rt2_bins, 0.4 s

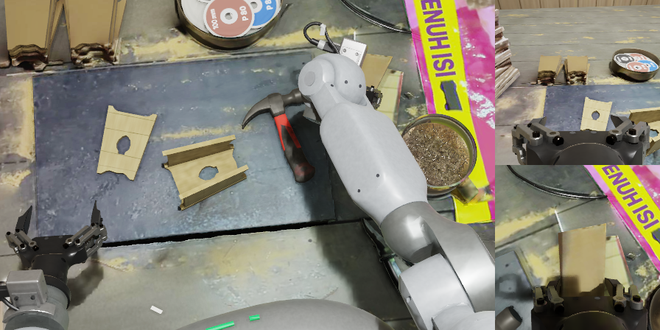R 576 -306 31, 27 -33 -91, -55 -82 13, 67. L 420 225 226, 80 -10 -59, -13 -99 0, 97. Camera 133 -1 1252, 27 -6 -96, -21 -98 0

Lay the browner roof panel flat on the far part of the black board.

0 126 145 160 150 118 146 126 128 128 128 128 128 128 0
